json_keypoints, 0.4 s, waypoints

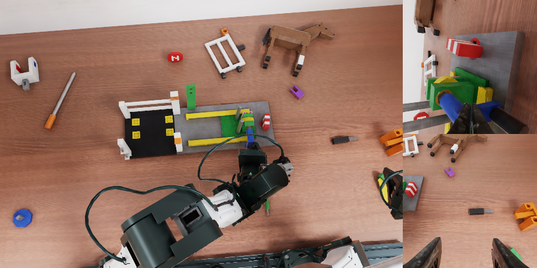R 165 -354 260, 82 1 -57, 1 -100 -1, 39. L 299 -115 61, 83 -27 -48, -53 -11 -84, 0. Camera 49 61 910, 33 -4 -94, -8 -100 1
{"right": {"points": [66.3, -355.4, 328.3, 164.8, -324.3, 260.4, 165.4, -383.5, 260.0]}, "left": {"points": [199.5, -82.1, 119.4, 294.0, -116.1, 52.9, 304.6, -113.9, 69.8]}}

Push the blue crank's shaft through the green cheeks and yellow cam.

{"right": {"points": [66.3, -355.4, 328.4, 164.8, -323.9, 260.5, 165.5, -384.0, 260.1]}, "left": {"points": [209.4, -82.1, 119.7, 304.2, -116.4, 53.8, 314.6, -114.3, 70.7]}}
